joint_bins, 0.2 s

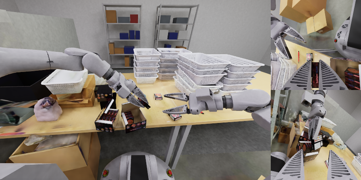R joints -97 -53 13 -112 23 5 61, 227 -144 221, 40 85 -34, 86 -21 47, 83. L joints -10 56 103 -102 -2 -32 -39, 239 -30 210, 7 -69 -72, -23 69 -68, 22. Base. Camera -239 24 581, 86 -1 -51, 0 -100 1

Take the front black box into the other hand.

128 124 127 140 128 161 127 180 141 125 113 151 187 74 177 38 128 128 128
